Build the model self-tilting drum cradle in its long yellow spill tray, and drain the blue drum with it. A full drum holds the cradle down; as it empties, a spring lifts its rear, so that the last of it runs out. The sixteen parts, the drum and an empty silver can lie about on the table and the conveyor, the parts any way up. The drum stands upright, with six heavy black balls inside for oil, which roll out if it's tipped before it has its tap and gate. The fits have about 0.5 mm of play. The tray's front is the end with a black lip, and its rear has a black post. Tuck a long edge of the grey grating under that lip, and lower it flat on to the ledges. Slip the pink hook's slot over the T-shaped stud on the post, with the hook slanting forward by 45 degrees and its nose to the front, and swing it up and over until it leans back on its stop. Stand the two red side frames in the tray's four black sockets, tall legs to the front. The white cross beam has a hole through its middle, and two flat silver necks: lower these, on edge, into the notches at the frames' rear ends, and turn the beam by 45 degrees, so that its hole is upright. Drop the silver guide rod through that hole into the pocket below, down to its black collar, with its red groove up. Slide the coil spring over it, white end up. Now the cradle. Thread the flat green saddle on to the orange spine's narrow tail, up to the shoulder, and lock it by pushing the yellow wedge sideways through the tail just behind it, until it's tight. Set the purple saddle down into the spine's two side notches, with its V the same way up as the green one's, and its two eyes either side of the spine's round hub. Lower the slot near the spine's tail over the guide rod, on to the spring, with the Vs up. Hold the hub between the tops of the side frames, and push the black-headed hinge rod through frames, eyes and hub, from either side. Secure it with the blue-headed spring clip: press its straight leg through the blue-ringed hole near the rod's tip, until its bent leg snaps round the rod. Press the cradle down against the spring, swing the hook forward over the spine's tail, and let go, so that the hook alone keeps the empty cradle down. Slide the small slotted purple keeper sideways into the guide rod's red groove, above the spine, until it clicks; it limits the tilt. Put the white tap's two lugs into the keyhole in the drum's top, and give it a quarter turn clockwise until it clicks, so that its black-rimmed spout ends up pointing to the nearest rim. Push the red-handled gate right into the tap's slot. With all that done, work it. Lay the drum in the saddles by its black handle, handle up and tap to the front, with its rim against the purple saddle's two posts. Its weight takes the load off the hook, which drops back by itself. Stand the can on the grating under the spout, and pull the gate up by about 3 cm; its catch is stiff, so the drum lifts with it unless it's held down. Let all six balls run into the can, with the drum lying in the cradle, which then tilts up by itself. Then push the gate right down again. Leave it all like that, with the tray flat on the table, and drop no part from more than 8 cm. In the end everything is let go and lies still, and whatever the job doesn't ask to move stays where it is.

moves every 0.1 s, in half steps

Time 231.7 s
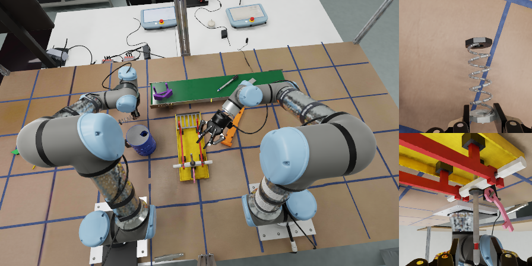C565 R499710337435542436570500429038 L405741390477597489454499589030

R646462667500556500500
R680456674500564500500
R703454664500568500500
R666462627500554500500
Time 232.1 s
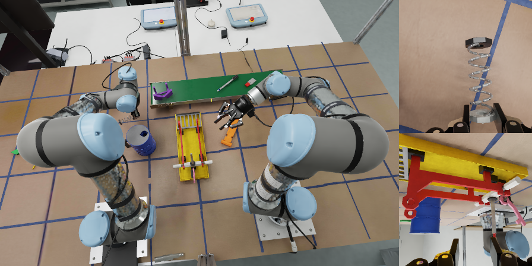C565 R517705356423542453552499414038 L405741390477597489454499589030

R681460619500556500500
R671464598500550500500
R647470579500542500500
R606478554500530500500
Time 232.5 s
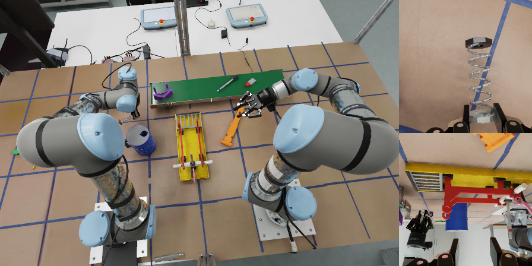C565 R540701371413542473529499404038 L405741390477597489454499589030

R567486530500520500500
R536492517500510500500
R517496508
R510498503
